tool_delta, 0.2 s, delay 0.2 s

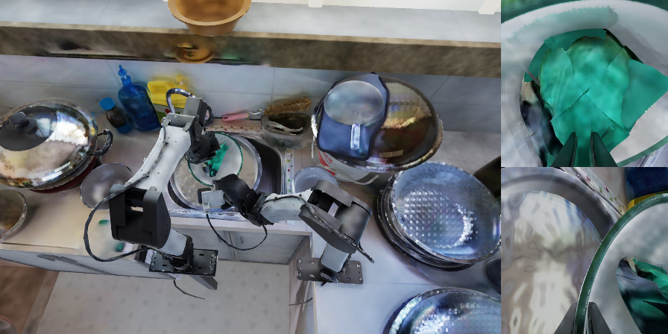R -116 822 392, -61 51 61, -4 -78 62, 7. L -127 751 461, 20 95 24, 89 -28 37, 9. Camera 916, 0 87 49, 100 0 0

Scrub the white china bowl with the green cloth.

R502496499502501500493 L467483505501502503491
